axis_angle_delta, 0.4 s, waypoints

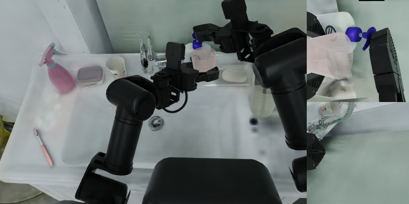R 656 6 229, 62 65 -44, 72 -69 0, 0. L 594 -19 119, 69 -46 -56, -44 -88 18, 70. Camera -2 6 879, 51 16 -84, 8 -99 -13

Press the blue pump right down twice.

right position: -0.3 -0.3 -2.2; rotation: -0.41 0.88 -0.23 0.9
left position: 0.0 0.1 0.0; rotation: 0.71 0.41 0.57 0.2; gripper: 5.0
